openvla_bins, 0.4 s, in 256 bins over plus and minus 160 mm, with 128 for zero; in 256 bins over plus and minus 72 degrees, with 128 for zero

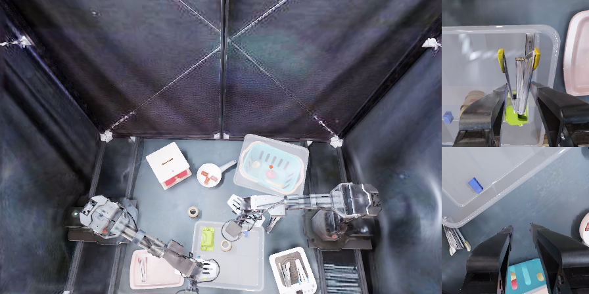R 82 274 1108, -17 40 90, -79 -60 11, 19. L -79 472 1066, 10 43 90, -99 -2 12, 27. Camera 1250, 1 -44 -90

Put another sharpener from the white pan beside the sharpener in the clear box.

86 83 153 118 155 178 103 128 128 128 128 128 128 0
